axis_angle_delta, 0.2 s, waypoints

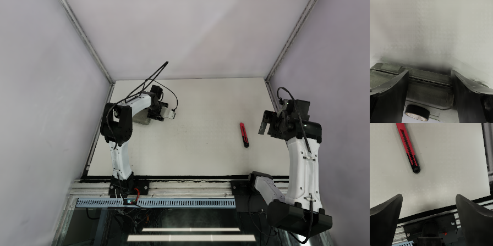R 204 -362 210, 54 -16 -83, -28 -96 1, 80. L 441 212 23, 24 -8 -97, -93 26 -25, 62. Camera -120 2 851, 51 2 -86, 0 -100 -3

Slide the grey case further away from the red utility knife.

right position: 0.0 0.0 0.0; rotation: 0.54 0.13 -0.83 0.7; gripper: 8.0
left position: 3.3 8.8 1.1; rotation: -0.07 -1.00 0.06 5.7; gripper: 6.2
